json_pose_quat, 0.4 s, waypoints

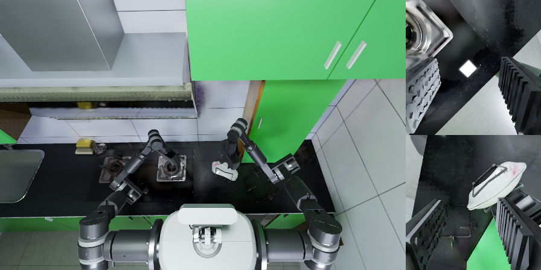R 436 -121 343, 0 1 -100, 91 42 0, 40. L 466 181 270, -14 -29 -95, -63 -71 32, 45. Camera -94 2 1419, 56 1 -83, 0 -100 -2
{"right": {"position": [0.436, -0.121, 0.343], "rotation": [0.002, -0.541, -0.841, -0.004], "gripper": 0.040}, "left": {"position": [0.466, 0.181, 0.270], "rotation": [0.164, 0.926, -0.340, -0.016], "gripper": 0.045}}

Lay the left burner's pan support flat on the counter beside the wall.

{"right": {"position": [0.436, -0.121, 0.344]}, "left": {"position": [0.505, 0.381, 0.157], "rotation": [0.151, 0.973, -0.172, 0.023]}}
